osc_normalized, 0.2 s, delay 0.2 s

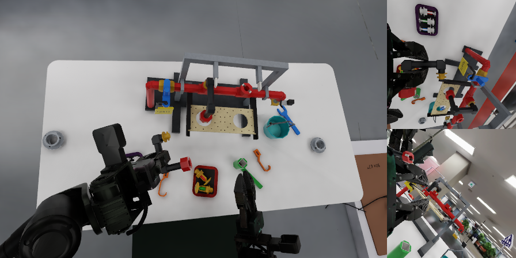R 333 -63 188, 96 13 26, 28 -68 -68, 32. L 402 172 200, 44 -36 -82, 11 -89 45, 18. Camera 306 191 850, 24 -17 -95, -7 -98 16

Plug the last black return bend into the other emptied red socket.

[0.001, 0.003, 0.000, -0.004, -0.002, 0.005, 0.30, 0.016, -0.289, -0.021, -0.129, -0.018, 0.034, 1.00]
